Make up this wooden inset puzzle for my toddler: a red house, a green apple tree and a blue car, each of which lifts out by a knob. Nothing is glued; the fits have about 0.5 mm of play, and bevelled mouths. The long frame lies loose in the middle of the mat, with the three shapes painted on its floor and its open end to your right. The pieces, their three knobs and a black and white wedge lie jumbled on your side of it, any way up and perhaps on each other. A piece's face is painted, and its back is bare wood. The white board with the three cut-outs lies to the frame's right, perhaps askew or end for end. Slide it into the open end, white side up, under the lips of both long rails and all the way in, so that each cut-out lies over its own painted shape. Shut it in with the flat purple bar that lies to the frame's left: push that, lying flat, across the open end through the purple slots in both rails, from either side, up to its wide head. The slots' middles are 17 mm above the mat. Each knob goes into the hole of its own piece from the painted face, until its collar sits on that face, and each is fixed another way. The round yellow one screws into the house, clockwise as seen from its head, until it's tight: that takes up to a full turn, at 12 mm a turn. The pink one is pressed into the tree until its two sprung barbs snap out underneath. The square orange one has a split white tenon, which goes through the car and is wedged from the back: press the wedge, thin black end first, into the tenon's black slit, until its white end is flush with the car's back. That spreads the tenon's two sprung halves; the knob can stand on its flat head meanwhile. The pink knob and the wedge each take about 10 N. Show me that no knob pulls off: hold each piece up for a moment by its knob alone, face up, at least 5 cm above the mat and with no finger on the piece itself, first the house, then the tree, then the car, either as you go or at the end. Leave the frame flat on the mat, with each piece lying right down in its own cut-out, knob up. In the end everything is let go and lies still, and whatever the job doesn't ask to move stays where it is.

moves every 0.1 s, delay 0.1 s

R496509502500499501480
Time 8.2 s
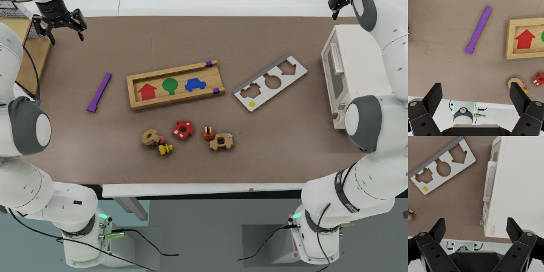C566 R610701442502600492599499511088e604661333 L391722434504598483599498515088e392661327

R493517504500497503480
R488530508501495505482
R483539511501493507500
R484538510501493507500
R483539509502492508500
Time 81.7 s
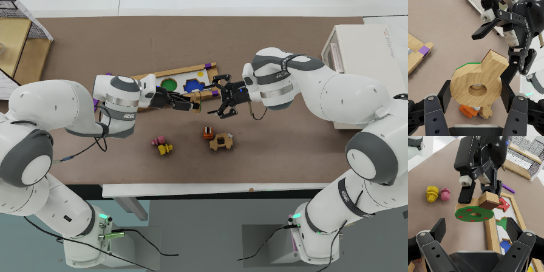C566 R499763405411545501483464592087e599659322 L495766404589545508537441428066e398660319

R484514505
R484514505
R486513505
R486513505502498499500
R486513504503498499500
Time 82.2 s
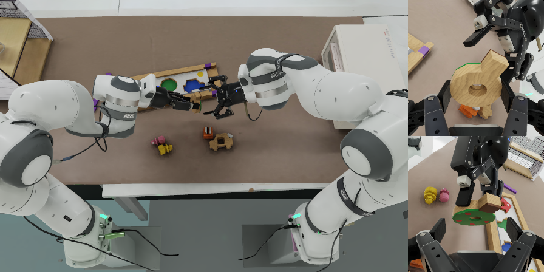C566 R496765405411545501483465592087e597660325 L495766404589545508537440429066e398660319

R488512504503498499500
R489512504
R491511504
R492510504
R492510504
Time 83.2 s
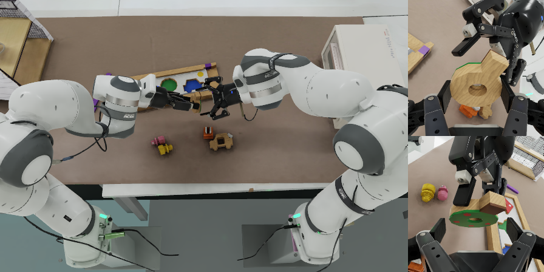C566 R492768406411546500481463591087e594660328 L495766404589545508537440429066e398660319

R501498500
R502497499
R502497499
R502497499
R502497499
R502497499
R502497499
R502497499
R502497499
R502498498
R502499498
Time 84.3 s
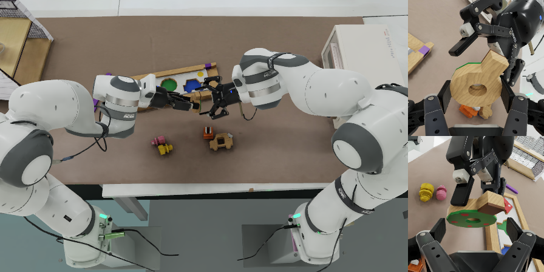C566 R492768406411546500481462591087e593661329 L494766404589545508537440429066e398660319

R502500498
R502501498
R502501498
R502501498
hold
R501500500499501501460
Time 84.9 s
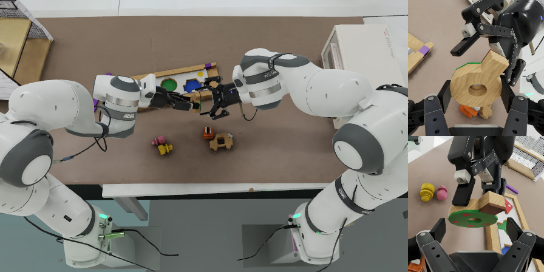C566 R492768406411546500481463591087e593661328 L494766404589545508537440429066e398660319

R500500501499501501460
R500499501499500501460
R499499501500500500460
R499499501500500500460 L501500498
R499499501500500500460 L501500498
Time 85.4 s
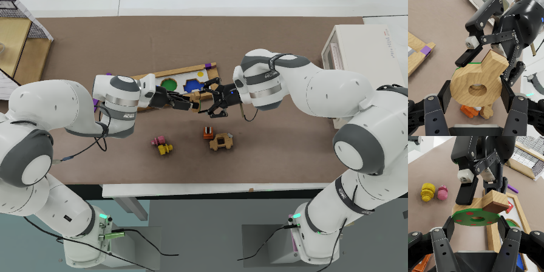C566 R493768406411546500481463591066e594660328 L494767405589545509537441429066e398660319

R499499501500500500460 L501500498
R499499501 L501500498
R499499501 L501500498
R499499501 L501500498
R499499501 L501500498
R499499501 L501500498
R499499501 L501500498
R499499501 L501500498
R499499501 L501500498
R499499501 L501500498
R499499501 L501500498
R499499501 L501500498
R499499501 L501500498
R499499501 L501500498500501500514
L501500498500501500512
L501500498500501500512
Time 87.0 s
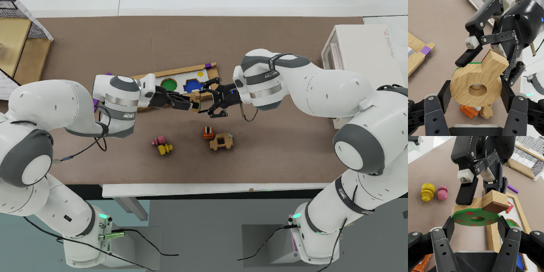C566 R493768406411546500481463591066e594660328 L494766405589545509537440429068e398660319

L500501499500500500507
L497503502
L497503502
L497503502
L497503502
L497503502
L498502502
L498502502
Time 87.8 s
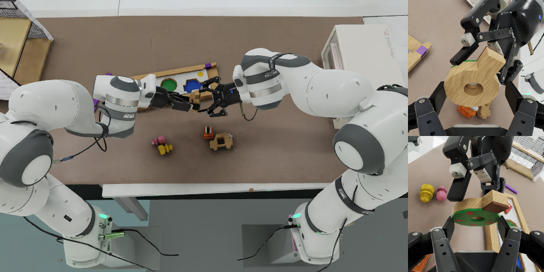C566 R492767406411546501482463591066e594660328 L495766404589544508536440429078e398660319

L499501502
hold
L493496500
L487493500
R506499499 L474486498
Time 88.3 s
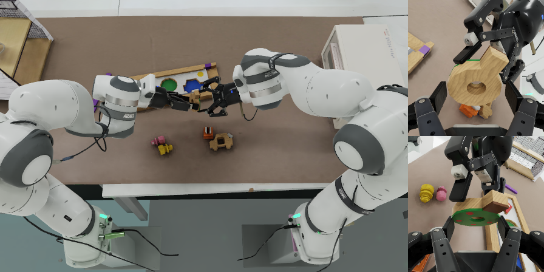C566 R492767406411546501482463591066e594660328 L494767404589545509537440429078e397660318

R512496499 L463480495
R513495499 L465478493
R514493500502498497490 L460478490499501503500
R513492499505497494490 L456481487498501507500
R512492500506497493490 L456483488498501509500
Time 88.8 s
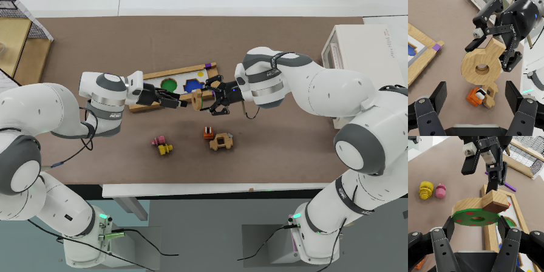C566 R495767408412547501481462591066e594660328 L483763405588547509539442429078e392659312

R506494503508496491490 L453485489499500512500
R499497504509496489490 L450488489499500515500
R493499506510495487490 L448490489499499517500
R489501508510494486490 L447491490499499518500
R487502510510494486490 L447492489499499518500
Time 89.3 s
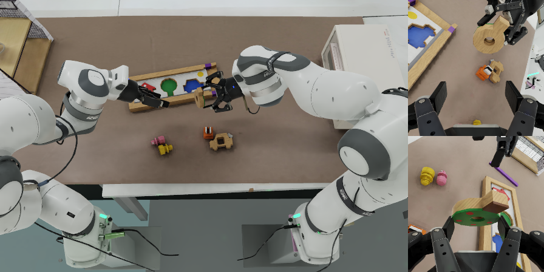C566 R496766410420560503470455584066e595660325 L464759402577564507549449429078e385660298

R486504511510494486490 L448492488498499518500
R485507513510493486490 L448493488498499518500
R485510513509493485490 L447494488498499519500
R484511514509493485490 L447494488498499519500
R484512515508493485490 L447494488498499519500
